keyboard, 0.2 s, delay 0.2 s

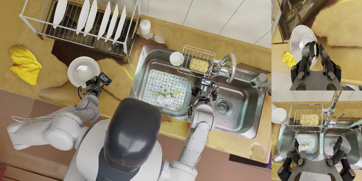R 343 1650 286, 18 59 79, 97 1 -23, 121. L -214 1760 328, 4 69 72, 66 52 -54, 11. Camera 1831, 0 99 15, 100 0 0

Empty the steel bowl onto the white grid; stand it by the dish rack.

L> a4 f3 w1 q1 x11
